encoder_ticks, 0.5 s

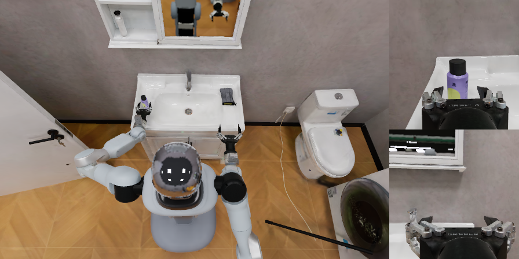R joints -113 75 38 141 15 -2 8, 393 -263 224, 100 -3 2, -3 -100 2, 101. L joints 25 -39 45 -84 -67 -18 -33, 678 289 14, 98 -1 -21, -1 -100 1, 71. Camera -179 -43 1269, 45 -2 -89, 0 -100 2
760,2901,2477,3655,2215,2030,2143,101,2330,1602,2558,1087,1287,1843,1677,71

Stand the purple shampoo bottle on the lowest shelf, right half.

760,2901,2477,3655,2215,2030,2143,101,2334,1570,2525,1138,1291,1860,1705,18
